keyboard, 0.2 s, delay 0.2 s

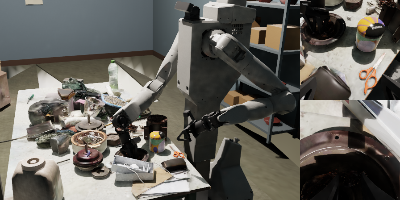R -93 887 1518, 34 86 -37, -74 0 -67, 30. L 167 749 1526, -72 57 38, 47 0 88, 89. Camera 912, 0 34 94, 100 0 0

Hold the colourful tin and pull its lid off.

R> a1 r34 w4
